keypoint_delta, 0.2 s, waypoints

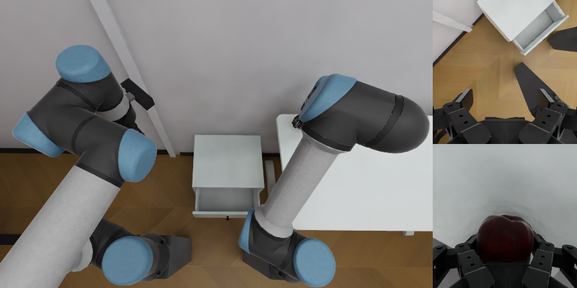R 426 958 551, 0 100 0, -84 0 -54, 58. L -231 582 279, 1 100 -2, 73 -2 -68, 85. Camera 983, 1 91 41, 100 -1 0

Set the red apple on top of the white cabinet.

R501454500466500479532501522 L500500500
